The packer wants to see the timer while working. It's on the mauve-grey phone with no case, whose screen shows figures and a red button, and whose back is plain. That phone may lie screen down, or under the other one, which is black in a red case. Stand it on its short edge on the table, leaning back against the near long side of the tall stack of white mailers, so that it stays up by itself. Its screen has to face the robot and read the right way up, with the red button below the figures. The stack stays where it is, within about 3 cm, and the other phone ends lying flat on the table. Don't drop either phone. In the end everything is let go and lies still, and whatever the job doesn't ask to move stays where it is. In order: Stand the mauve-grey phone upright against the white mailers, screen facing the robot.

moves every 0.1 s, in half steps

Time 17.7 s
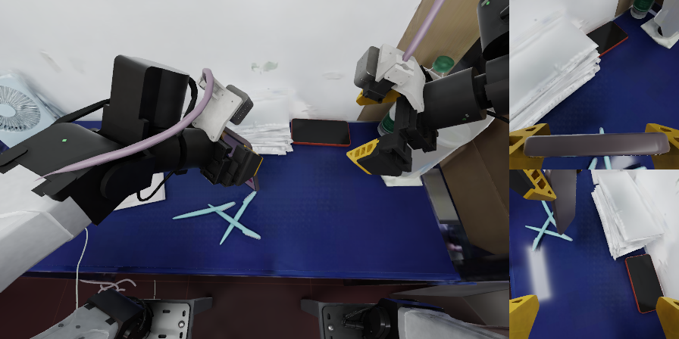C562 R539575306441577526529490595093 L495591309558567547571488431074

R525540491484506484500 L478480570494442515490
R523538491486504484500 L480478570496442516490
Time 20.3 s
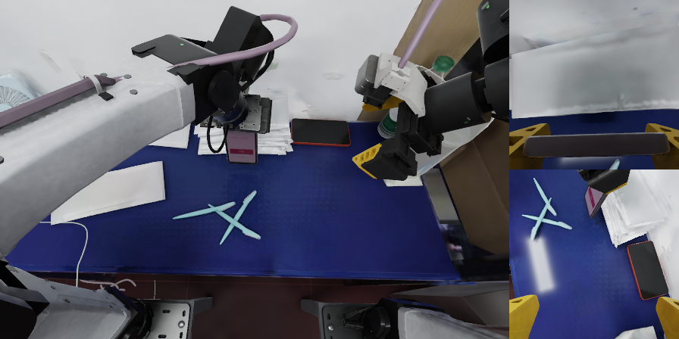C562 R542577305448582525532492595093 L494599331508586551599498488074

R500518498494498499500 L486492514507494505490
R500518498494498499500 L486492514507494505490
R500518498494498499500 L486494514507494507490
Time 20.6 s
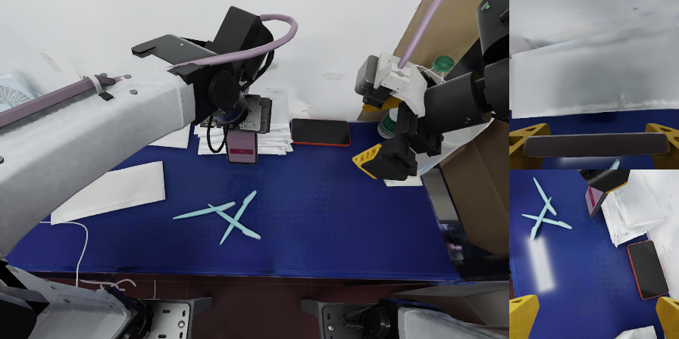C562 R542577305448582524532492595093 L494598331508585551599498488074

R500518498494498499500 L486492514507494505490
R500518498494498499500 L488494512505494505490
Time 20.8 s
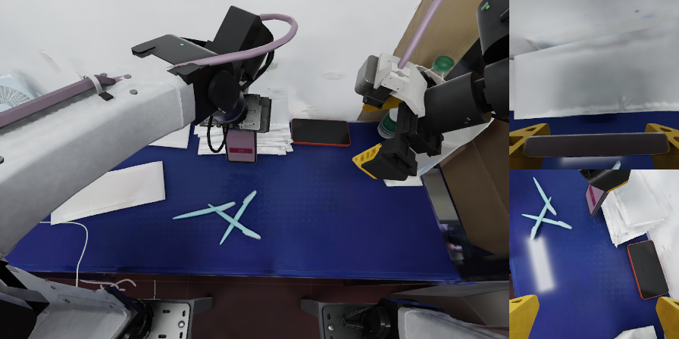C562 R542577305448582524532492595093 L493598332507585552599498489074

R500518498494498499500 L490494511505494505490
R500518498494498499500 L488494511505494505490
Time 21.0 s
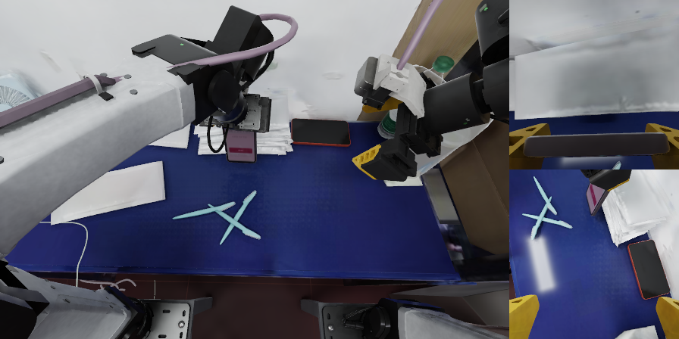C562 R542578305448582524532493595093 L493598332507585552599499489074

R500514500 L490494511505496505490
R500508500 L490494511503496505490
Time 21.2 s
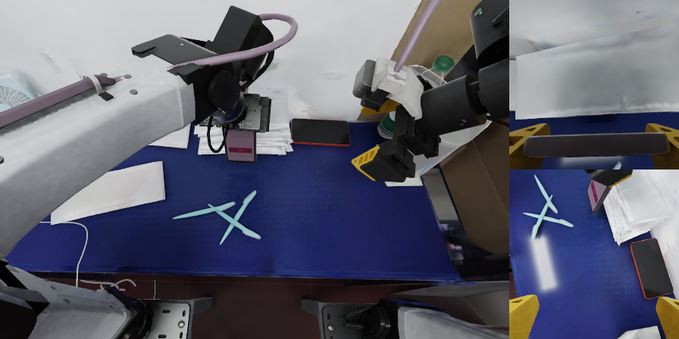C562 R543579305448582523532494595093 L493598332507585552599499489074

R500504500 L491494509503496505490
L490496511504496503490
L490494511504496503490
L491494509504496503490
L493494509504496503490
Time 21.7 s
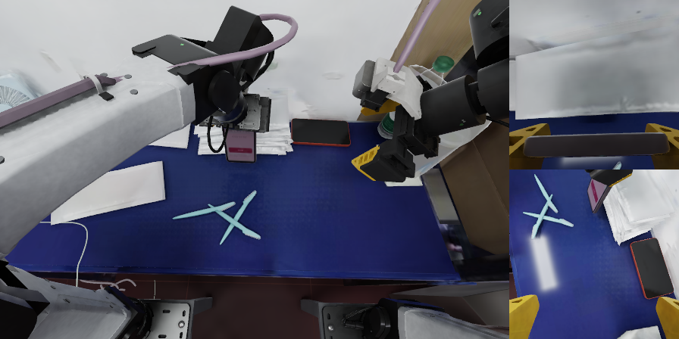C562 R543579305448582522531494595093 L493598332507585552599499489074

L493494509504496503490
L493494509504496503490
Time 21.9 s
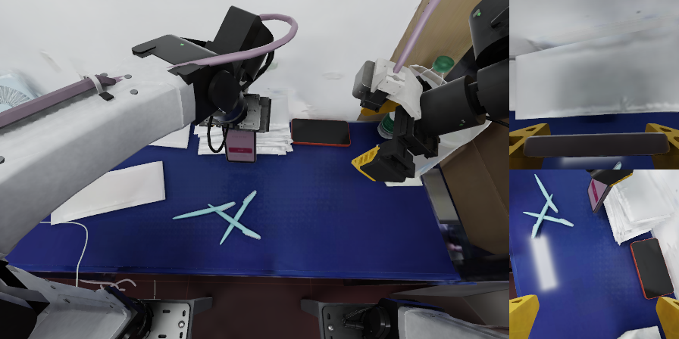C562 R543579305448582522531494595093 L493598332507585552599499489074

L492498515504496503490
L491502519503496505490
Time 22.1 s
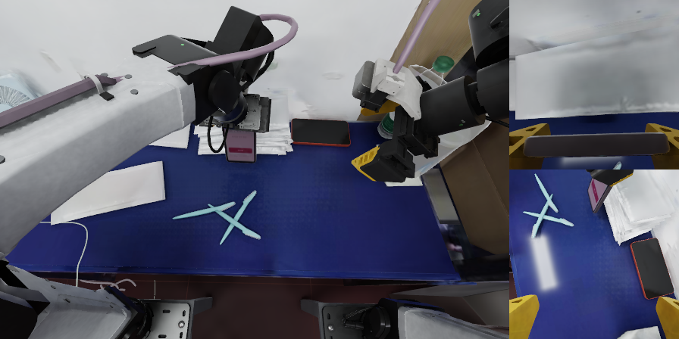C562 R543579305448583522531494595093 L493599332507585552599499489074

L493504519504496503490
L495502522506498503490
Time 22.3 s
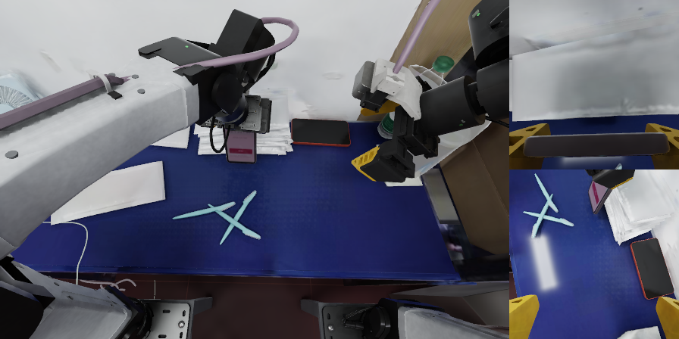C562 R543579305448583522531494595093 L493600333506585552599499489074

L495500523506498503490
L491502523
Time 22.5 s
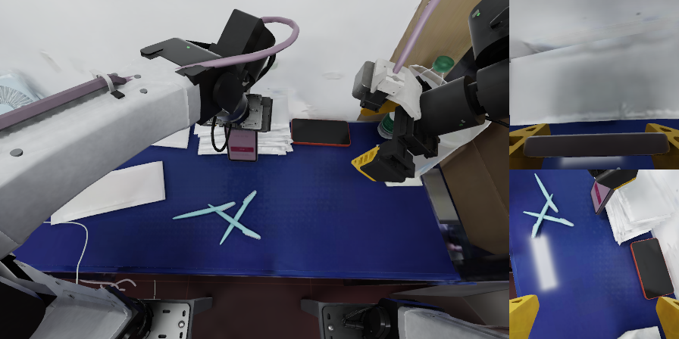C562 R543579305448583522531494595093 L494600333507585552599499489074

L490508517
L492506515
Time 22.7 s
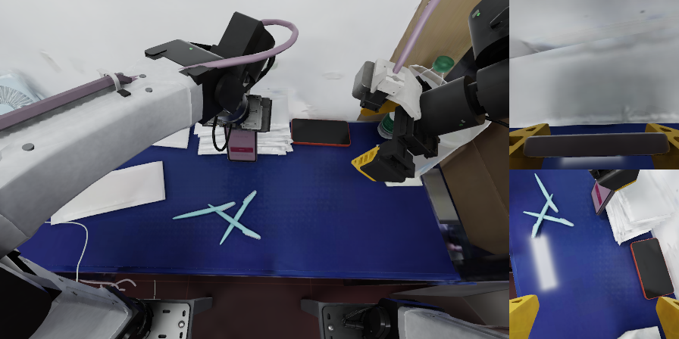C562 R543579305448583522531494595093 L494601334506585553599499490074

L493504509
L490514503
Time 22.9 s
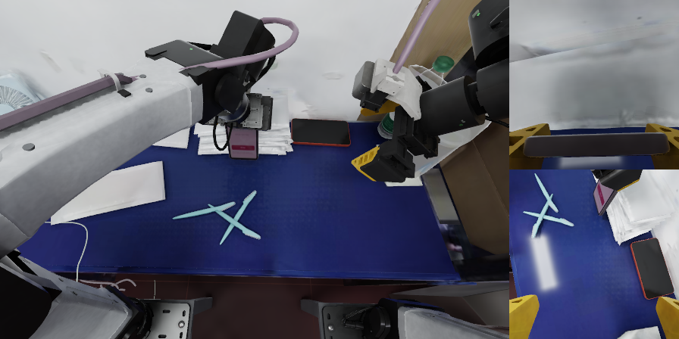C562 R543579305448583522531494595093 L494601335507584553599498490074

L488520500
L488518498
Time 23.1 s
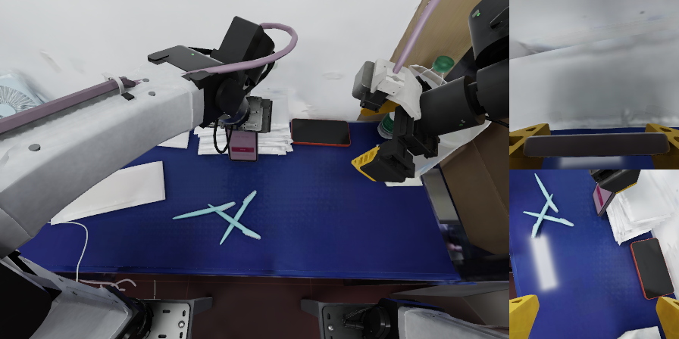C562 R543579305448583522531494595093 L494603335507584553599499490074

L488516498
L488516498
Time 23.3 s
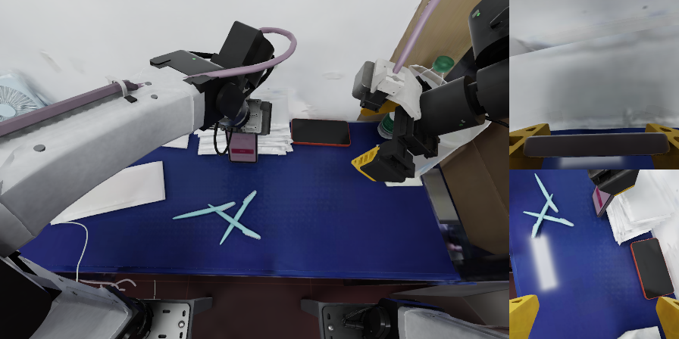C562 R543579305448583522531494595093 L494604334507585553599499490074

L488514498
L490512499
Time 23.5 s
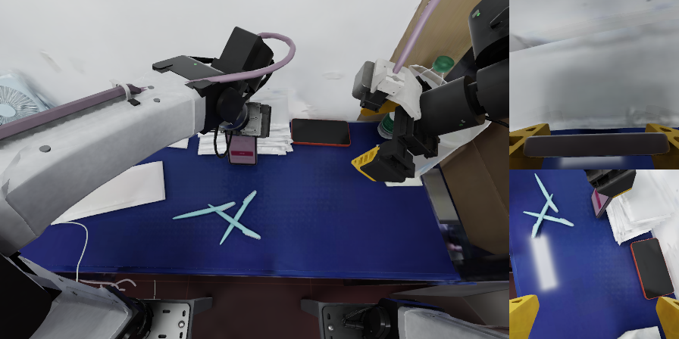C562 R543579305448583522531494595093 L494606334506585553599499490074

L490512499
L490510499
